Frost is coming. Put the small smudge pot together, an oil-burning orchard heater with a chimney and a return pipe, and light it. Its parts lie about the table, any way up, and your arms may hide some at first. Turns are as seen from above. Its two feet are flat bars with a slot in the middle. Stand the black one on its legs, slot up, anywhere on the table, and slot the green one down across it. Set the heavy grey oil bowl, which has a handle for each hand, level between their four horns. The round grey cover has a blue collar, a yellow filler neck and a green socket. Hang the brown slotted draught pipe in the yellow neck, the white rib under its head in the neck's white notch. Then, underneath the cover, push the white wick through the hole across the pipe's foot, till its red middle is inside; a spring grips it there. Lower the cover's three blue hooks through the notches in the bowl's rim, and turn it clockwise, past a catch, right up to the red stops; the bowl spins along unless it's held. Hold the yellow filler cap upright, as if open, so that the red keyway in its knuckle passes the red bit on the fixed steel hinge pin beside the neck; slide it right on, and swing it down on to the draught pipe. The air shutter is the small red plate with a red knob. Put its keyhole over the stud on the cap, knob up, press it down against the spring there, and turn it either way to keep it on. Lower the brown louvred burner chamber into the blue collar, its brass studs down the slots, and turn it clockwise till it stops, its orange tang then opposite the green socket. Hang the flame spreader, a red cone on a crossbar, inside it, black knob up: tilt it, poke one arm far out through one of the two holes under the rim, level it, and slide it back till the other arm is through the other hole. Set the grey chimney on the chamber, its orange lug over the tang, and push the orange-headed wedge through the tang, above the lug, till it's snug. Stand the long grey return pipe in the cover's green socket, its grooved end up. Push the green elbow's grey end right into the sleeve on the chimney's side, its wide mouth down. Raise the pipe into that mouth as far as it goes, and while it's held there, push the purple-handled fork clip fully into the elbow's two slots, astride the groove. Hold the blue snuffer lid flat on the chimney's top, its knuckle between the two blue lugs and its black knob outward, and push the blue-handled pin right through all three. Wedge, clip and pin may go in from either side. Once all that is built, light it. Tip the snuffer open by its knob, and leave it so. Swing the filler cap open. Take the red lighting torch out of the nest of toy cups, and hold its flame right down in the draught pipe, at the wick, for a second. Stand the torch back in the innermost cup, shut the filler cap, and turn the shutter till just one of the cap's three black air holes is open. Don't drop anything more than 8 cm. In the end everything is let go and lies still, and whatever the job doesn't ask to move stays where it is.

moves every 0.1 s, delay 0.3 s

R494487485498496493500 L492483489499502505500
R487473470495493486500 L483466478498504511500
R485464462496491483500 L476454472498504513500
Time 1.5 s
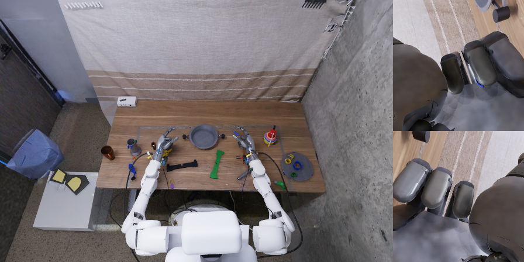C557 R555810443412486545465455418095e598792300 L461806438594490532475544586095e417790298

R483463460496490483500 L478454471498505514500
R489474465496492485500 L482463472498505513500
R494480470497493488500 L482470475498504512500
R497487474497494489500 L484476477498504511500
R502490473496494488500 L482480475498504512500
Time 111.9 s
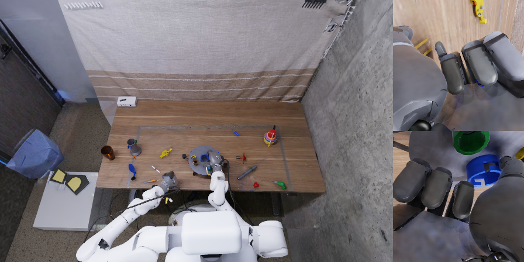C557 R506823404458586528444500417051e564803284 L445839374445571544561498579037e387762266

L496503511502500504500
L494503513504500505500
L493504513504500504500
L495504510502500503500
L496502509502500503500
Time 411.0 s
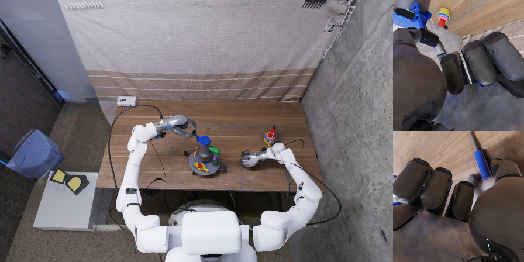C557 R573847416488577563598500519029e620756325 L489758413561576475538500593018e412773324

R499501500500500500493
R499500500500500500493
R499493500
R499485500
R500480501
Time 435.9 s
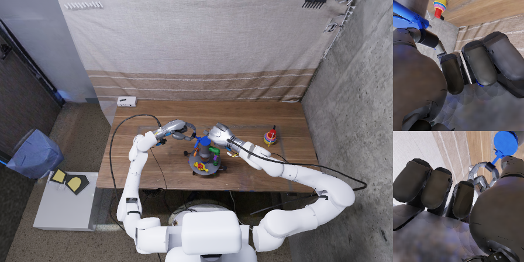C557 R515736394492584553557548434054e632721316 L489763412571568483529494595020e413781314

R531483507491511510500 L496526502490499483490
R532490506490512510500 L499529501490500484490
R534493507490512510500 L502531499489500484490
R536499505489513512500 L506529497489500484490
R541501505487515513500e498523477 L510527495489500483490
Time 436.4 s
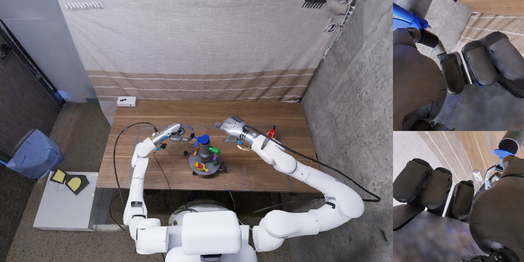C557 R527729395485591538539541417057e635719307 L487767413588541477527495596020e420787310

R544509504485517514500e498530477 L514526493489501484490
R545515503484518516500e497546485 L516526492490501484490
R535512501488513512500e497544492 L513521493493501491490
R531518501491511510500e495547494 L513517493494502493490
R525523502493510508500 L513512493494502491490
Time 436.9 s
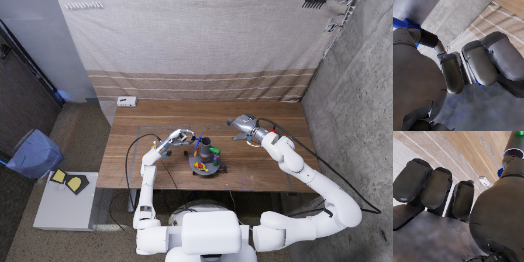C557 R540732398478594526519530407057e635727302 L488775413596506474526499597019e430793307

R519527501493508507500 L515513492493502490490
R516529501495506506500e493535492 L513511493496502495490
R513533501496505505500e492535490 L509509494
R510536500495505504500 L507508496
R506522499497503502500 L507507496
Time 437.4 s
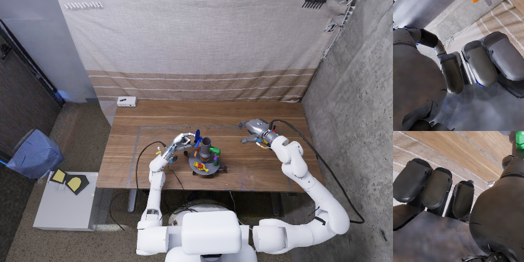C557 R553743400468593517498517401057e633746298 L492778411596487475526503596019e438796304

R507521499497502502500 L507507496
R510527501497503503500 L507507496
R511536501496505504500 L507507496
R507523500498503502500e494516490 L507507496
R506523500497502502500e493515491 L507507496
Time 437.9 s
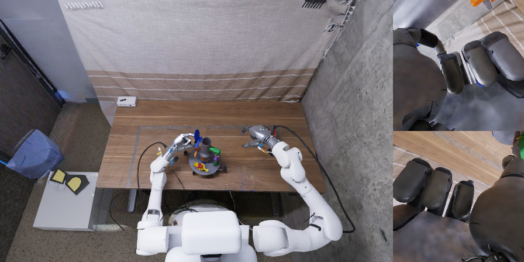C557 R558757400464593513491511401057e630758293 L492779411596486475526503597019e439796304

R508528501497503503500 L505506496
R511537500496505504500 L505506496
R507524500497503502500 L505506497
R506524500497502502500 L505506497
R509529501497503503500 L505506497
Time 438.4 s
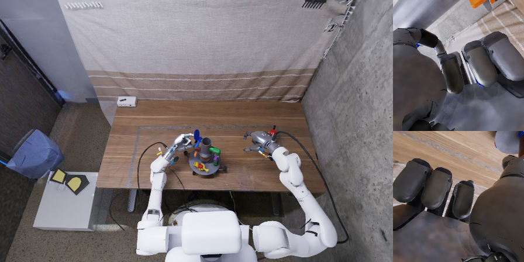C557 R562771401461591511484506401057e627766287 L493779411596486474526503596019e439796304

R510535500496504503500 L505506497
R507524500497503502500 L505506497
R505519500498502502500 L505506497
R506517501499502502500 L505506497
R505518500498502502500 L505506497
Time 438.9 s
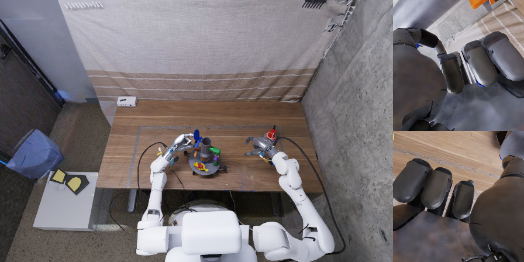C557 R566785401458590509478500402057e625770281 L493779411596486474526503596019e439796304

R504515500 L505506497
R503512500499502501500 L505505497
R503509500e495507498 L505505497
R503508500499501501500 L505505497
R502507500 L505505497
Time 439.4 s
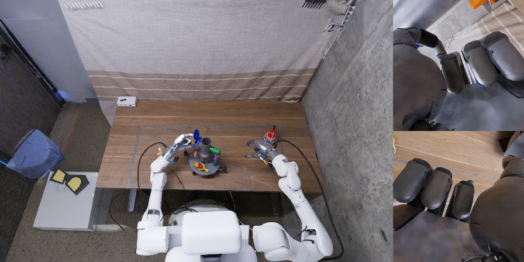C557 R569792402456589508476497403057e624772279 L493779411596486474526503596019e439796304

R502507501499501501500 L505505497
R502508501 L505505497
R502505501 L505505497
R501502500 L504505497
L504505497
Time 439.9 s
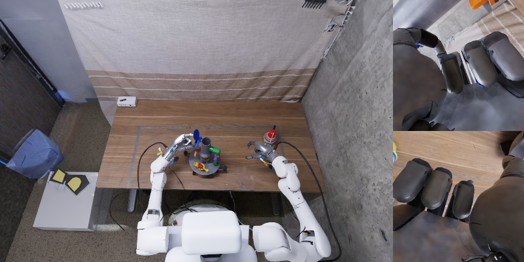C557 R570796402455589508474495404058e622774277 L493779411596486474527503596019e439796304

L504505497
L504505497
L504505497
L504505497
L504505497
L504505497
L504505497
L504504497
L504504497
L504505498
L503505498
L503505498
L503504498
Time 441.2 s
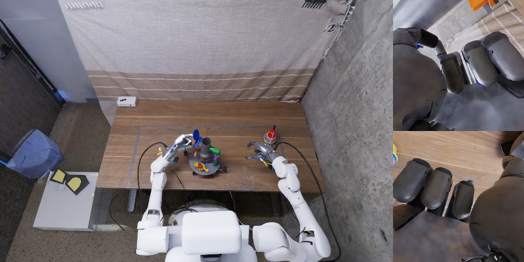C557 R570797402455589508474495404058e622775277 L493779410596486474527503596019e439796304

L503504498
L503504498
L503504498499501501529
L503504498499501501529
L502503498499500501520
L496496503
L496496502
L497498502
L498498502
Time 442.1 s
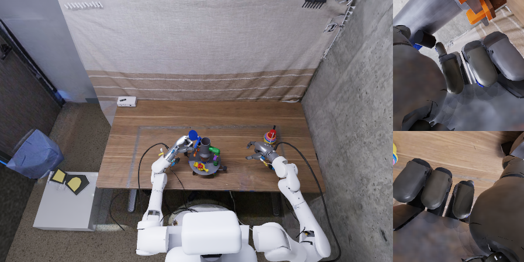C557 R570797402455589508474495404058e622775277 L495782409595487472528505596042e439796303

L499499501
hold
hold
hold
hold
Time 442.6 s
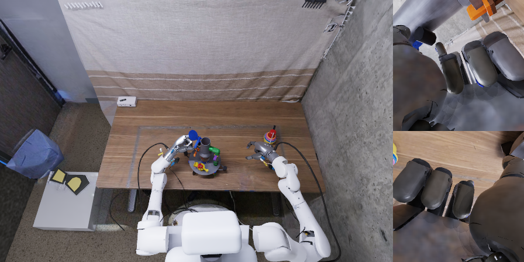C557 R570797402455589508474495404058e622775277 L495781410596487473527505596043e438796304

L486502504
L472504508501500500500
L468507506507499506500
L473508501511498511500
L479508497513498513495
L484508494514498514495
L487508493514498514500
L487508492514498514500
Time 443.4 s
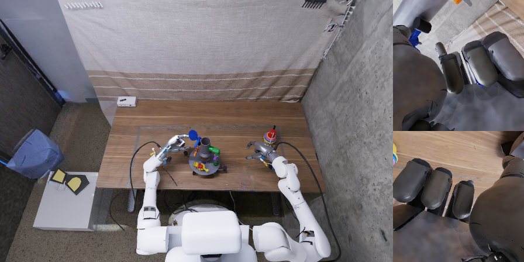C557 R570797402455589508474495404058e622775277 L483784410596499474526498596042e434793308

L488508492513498514500
L489507492513498513500
L491505492514498513495
L492505491514498514495
L492504491514498514500
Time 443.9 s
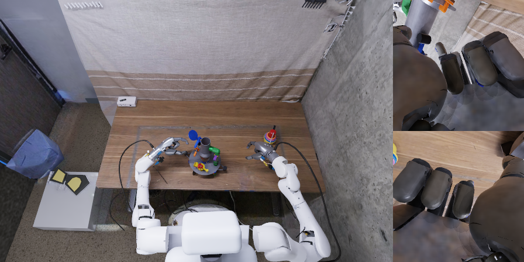C557 R570797402455589508474495404058e622775277 L477788405594529480526481595040e427791309

L493504490514498513500
L495503490514498513500
L496502490514498513500
L497501490514498513500
L499500490514498513500
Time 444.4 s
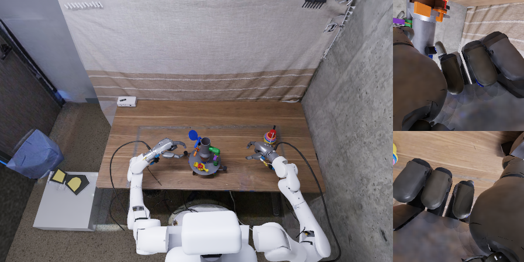C557 R570797402455589508474495404058e622775277 L474791401584555494529465589035e423790307

L501500490514498513500
L502499490514498513500
L503499490514498512500e499505484
L504499490515498512500e498504483
L505502488514499514500
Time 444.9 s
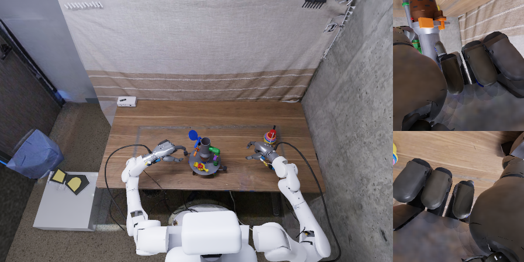C557 R570797402455589508474495404058e622775277 L473792396567573512537453580035e423792301

L507501488514499513500
L509500490514498513500
L510499490514498513500e505506479
L511498489514498512500e502505477
L512503487514499513500
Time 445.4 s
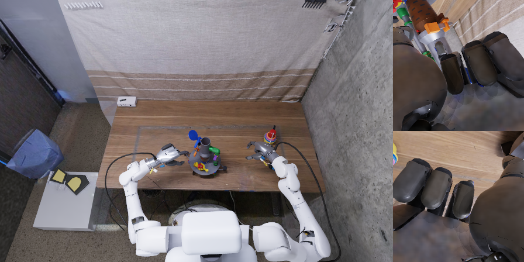C557 R570797402455589508474495404058e622775277 L476793391547582533547445569035e426795293

L515504487514499513500
L516502489514498513500e514506476
L517503489514498512500e507504469
L519508486513499513500
L523511485513499513500
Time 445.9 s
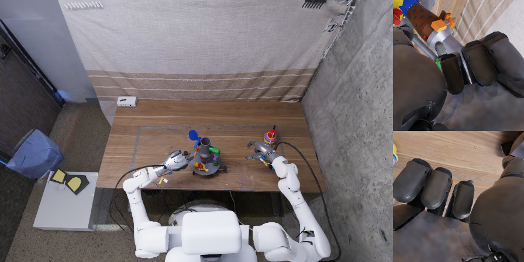C557 R570797402455589508474495404058e622775277 L482794387525580555559443557035e433799284

L525511485513500512500e488494457
L529515483513500512500e479490456
L529523482512500514500
L534525479511501512500
L534524480512501512500
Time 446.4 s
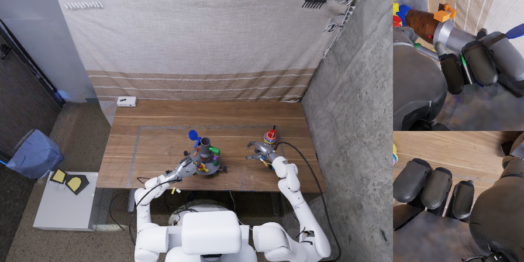C557 R570797402455589508474495404058e622775277 L489798384503567574570446546035e435799267

L533524481510501511500
L531521482508502509500
L524518486507501507500
L514513491503501504500
L512511492502500503500
